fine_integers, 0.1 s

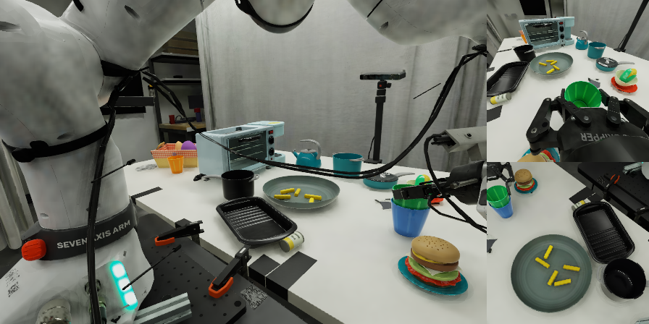R 575 -285 102, 41 79 -45, 88 -47 -2, 79. Camera -58 -390 337, 67 70 -26, 71 -70 -6
57483,-28458,10229,-19679,-11592,-11952,7872

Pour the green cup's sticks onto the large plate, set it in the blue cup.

58231,-29217,9413,-19609,-11738,-12217,3830
